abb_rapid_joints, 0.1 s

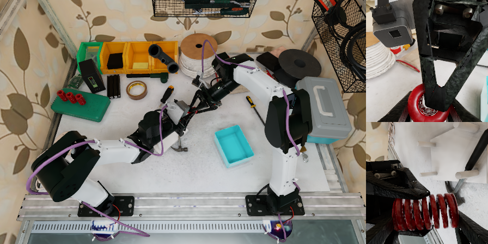R joints 23 118 101 -73 -55 -9, 311 -24 165, -32 76 -57, 36 -45 -81, 50. L joints -44 90 31 50 4 3, 308 -8 164, 66 -73 -16, -74 -67 -5, 30. Camera -114 -4 840, 49 3 -87, 0 -100 -4
T_ROB_R: MoveAbsJ [23.1,117.7,100.9,-72.8,-55.1,-8.5], vmax, fine, tool0;
T_ROB_R: g_MoveTo 50.4;
T_ROB_L: MoveAbsJ [-44.0,89.9,31.5,49.6,4.2,3.1], vmax, fine, tool0;
T_ROB_L: g_MoveTo 29.9;

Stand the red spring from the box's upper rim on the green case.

T_ROB_R: MoveAbsJ [23.4,117.7,101.2,-74.0,-55.5,-8.5], vmax, fine, tool0;
T_ROB_R: g_MoveTo 39.5;
T_ROB_L: MoveAbsJ [-44.0,89.9,31.5,49.5,4.3,2.9], vmax, fine, tool0;
T_ROB_L: g_MoveTo 21.8;
